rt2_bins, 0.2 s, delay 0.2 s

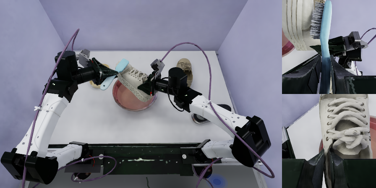R 290 13 238, 44 88 -20, 79 -48 -37, 6. L 299 127 326, 59 -73 -33, 8 -36 93, 16. Camera -111 12 849, 50 0 -86, 0 -100 0

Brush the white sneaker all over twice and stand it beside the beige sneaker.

0 132 126 128 109 93 137 255 147 122 135 128 126 126 255
